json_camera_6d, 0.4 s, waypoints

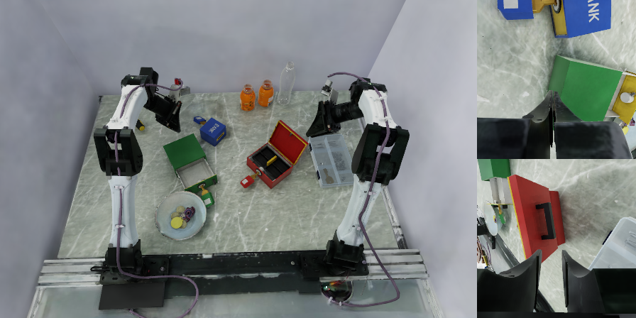R 255 -92 1003, -75 19 63, 65 5 76, 24. L -225 -115 1072, 56 30 77, 66 41 -63, 0. Camera 952, 0 -52 -85
{"right": {"position": [0.255, -0.092, 1.003], "rotation": [-0.111, -0.982, 0.156, 0.652, 0.047, 0.757], "gripper": 0.024}, "left": {"position": [-0.225, -0.115, 1.072], "rotation": [0.506, -0.862, -0.026, 0.658, 0.405, -0.635], "gripper": 0.000}}

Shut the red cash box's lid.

{"right": {"position": [0.249, -0.091, 1.017], "rotation": [-0.131, -0.986, 0.103, 0.494, 0.026, 0.869], "gripper": 0.024}, "left": {"position": [-0.225, -0.115, 1.072], "rotation": [0.508, -0.861, -0.027, 0.657, 0.407, -0.634], "gripper": 0.000}}
